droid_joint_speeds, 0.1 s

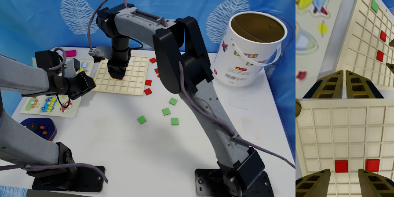R joints 41 145 131 -67 -7 -42, 385 130 38, 3 21 -98, 99 -11 1, 42. L joints 14 89 31 1 28 -17, 328 232 20, 58 -33 -74, 20 -83 52, 2. Camera -79 -21 555, 55 5 -84, 4 -100 -4

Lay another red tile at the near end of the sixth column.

[-0.07, -0.70, -1.31, 0.56, 0.03, 0.09, 0.55, 0.01, 0.00, 0.00, 0.00, 0.00, 0.01, 0.98]
